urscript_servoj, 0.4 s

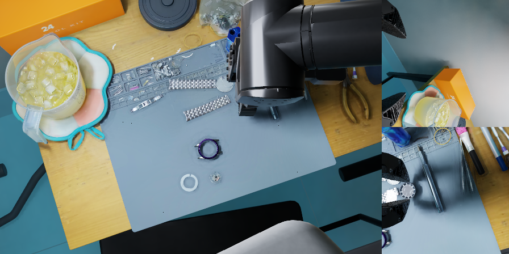R joints -95 -26 113 -103 102 -67 -5, 386 -114 26, 0 1 -100, -98 18 0, 30. L joints 13 16 45 -132 -18 54 -80, 376 446 167, 75 -29 -59, -38 -92 -3, 92. Camera 192 19 962, 16 -3 -99, -17 -99 0
servoj([-1.6662, -0.4609, 1.9795, -1.7951, 1.7755, -1.1709, -0.0925]) # right
rq_move(171) # right
servoj([0.2304, 0.2768, 0.7933, -2.3101, -0.3105, 0.9437, -1.3902]) # left
rq_move(0) # left

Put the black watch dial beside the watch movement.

servoj([-1.6522, -0.4778, 1.9297, -1.8057, 1.6401, -1.2170, 0.0426]) # right
rq_move(188) # right
